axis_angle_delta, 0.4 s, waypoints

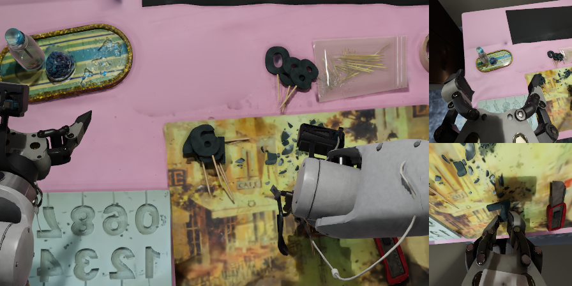R 299 -148 44, -1 1 -100, -28 -96 -1, 17. L 458 228 236, 81 -16 -57, -18 -98 1, 121. Camera 218 12 1163, 18 -2 -98, -8 -100 0

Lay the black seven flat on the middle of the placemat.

right position: -0.2 0.0 -1.8; rotation: -0.27 -0.27 -0.93 0.1; gripper: 1.1
